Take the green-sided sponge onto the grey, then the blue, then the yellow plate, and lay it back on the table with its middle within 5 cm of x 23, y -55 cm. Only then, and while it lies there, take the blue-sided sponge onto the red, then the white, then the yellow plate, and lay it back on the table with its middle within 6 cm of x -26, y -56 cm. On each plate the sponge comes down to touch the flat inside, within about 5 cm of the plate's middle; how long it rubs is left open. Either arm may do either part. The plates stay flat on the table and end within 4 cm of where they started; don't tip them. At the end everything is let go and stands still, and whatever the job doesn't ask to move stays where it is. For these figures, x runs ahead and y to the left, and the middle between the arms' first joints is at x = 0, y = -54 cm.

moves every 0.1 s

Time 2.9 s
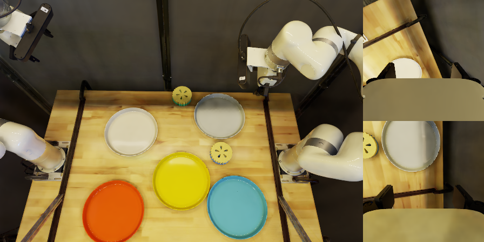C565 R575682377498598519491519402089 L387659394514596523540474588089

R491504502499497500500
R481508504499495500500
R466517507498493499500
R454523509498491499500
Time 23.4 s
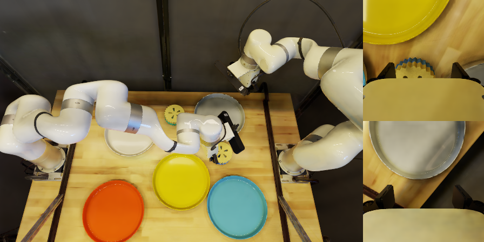C565 R571723398500600500557500418088 L537750330510599504466500594089

L512529484
L509532498
L513526502
L514513505
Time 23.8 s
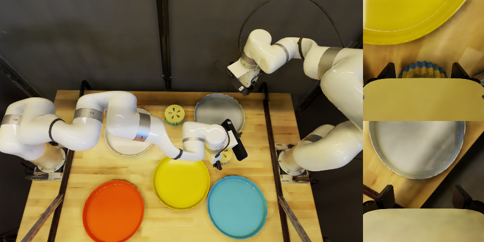C565 R571723398500600500557500418088 L542761329509600504467499594089

L512504505
L508499503499501499492
L503500502499500499492
L500501501500499500483
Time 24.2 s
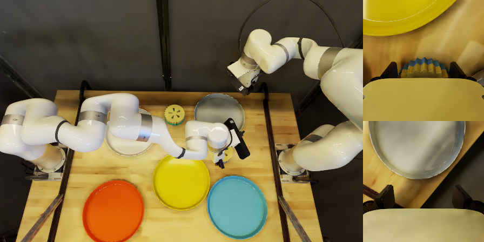C565 R571723398500600500557500418088 L544761330510599503467501594082

L500500500500500500483
L500500500500501500483
L500501500500500500483
L500500500500500500492
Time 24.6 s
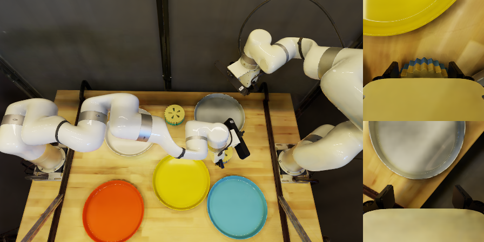C565 R571723398500600500557500418088 L544761330510599503467501594079

L500500500500500500492
L500500500500500500492
hold
hold
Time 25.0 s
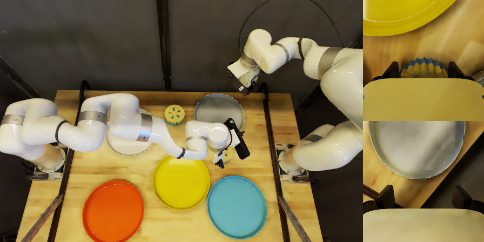C565 R571723398500600500557500418088 L544761330510599503467500594079

hold
L500497500
L500494500
L499482499
L497473498
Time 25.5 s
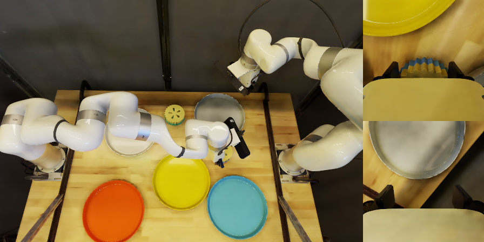C565 R571723398500600500557500418088 L543757330509600503467500594079

L481469488
L464471479
L447477471
L442482469
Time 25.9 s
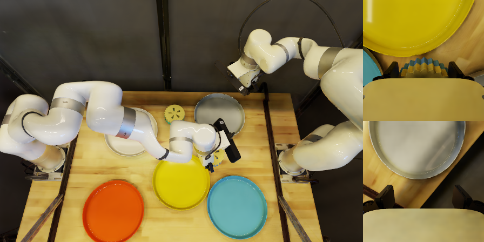C565 R571723398500600500557500418088 L528747321511599503467501594079

L437488467
L438490467
L437493467
L437496467
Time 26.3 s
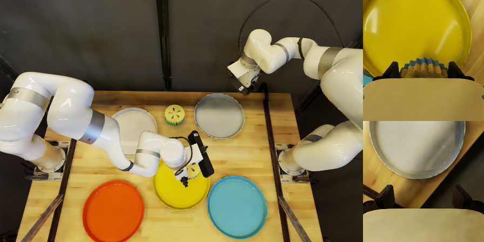C565 R571723398500600500557500418088 L502743307510599503467501594079

L437497468
L438498468
L438501468
L439502468
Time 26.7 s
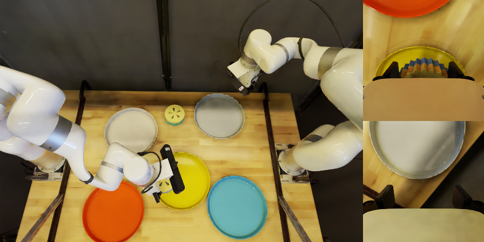C565 R571723398500600500557500418088 L480743294510599503467501594079

L439504469
L439506469
L439509469
L440510469
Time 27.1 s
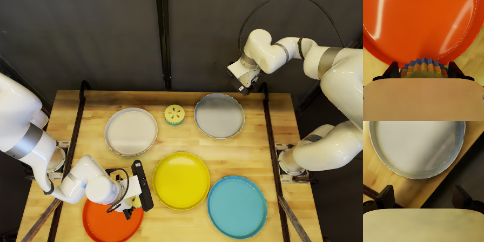C565 R571723398500600500557500418088 L451746279510599503466501594079

L442515470
L443519470
L455526478
L469530486
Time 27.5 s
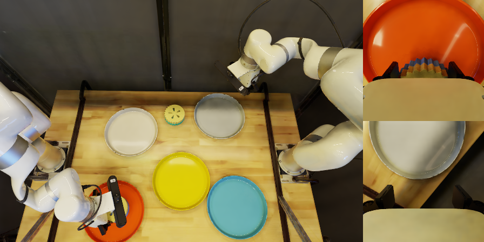C565 R571723398500600500557500418088 L430755268511599502467502594079

L483525494
L493517500
L499508501
L499503501
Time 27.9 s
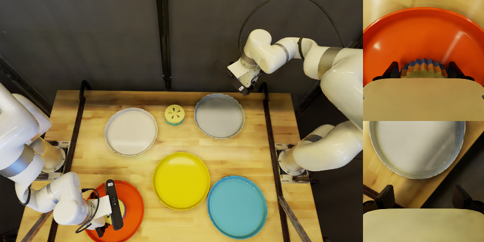C565 R571723398500600500557500418088 L427760267510599503467501594079

L500501501
hold
L500497501
L499494501
L500483505
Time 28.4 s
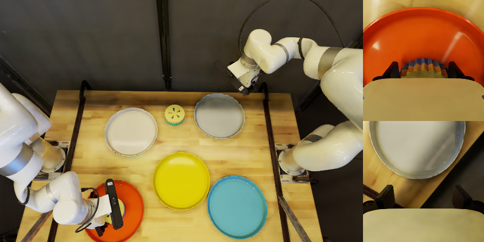C565 R571723398500600500557500418088 L427759268509600504467500594079

L502474510
L505469529
L506469547
L507475558
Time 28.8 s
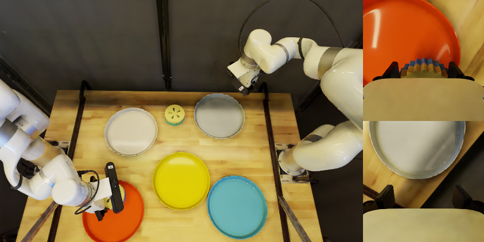C565 R571723398500600500557500418088 L428749280509600504468499595079

L508481562
L506489564
L506493564
L505498565
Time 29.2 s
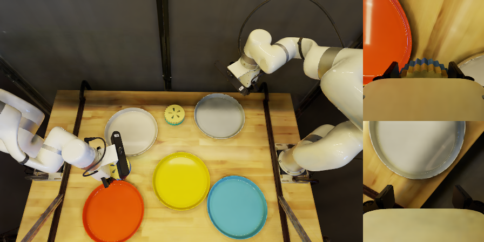C565 R571723398500600500557500418088 L432743308509600503469500595079

L506500565
L505505565
L505509565
L504518562
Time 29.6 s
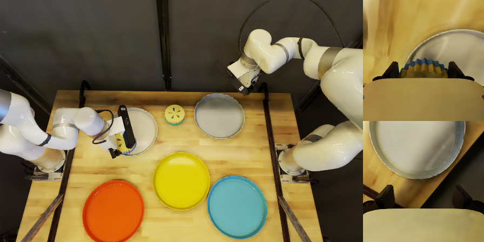C565 R571723398500600500557500418088 L436746340511599503468501595079

L504524561
L501531544
L501535528
L498527512
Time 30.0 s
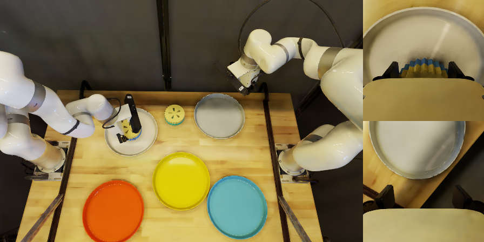C565 R571723398500600500557500418088 L438758357510599503467500595079

L497518501
L499507500
L499503499
hold
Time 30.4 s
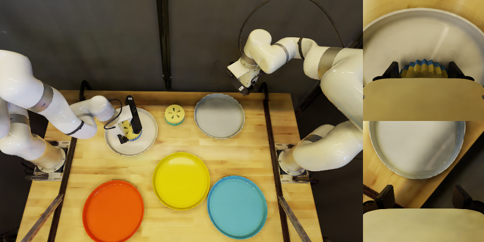C565 R571723398500600500557500418088 L438760357510599503467500594079

hold
L499498500
L499495500
L503485497
L507476495
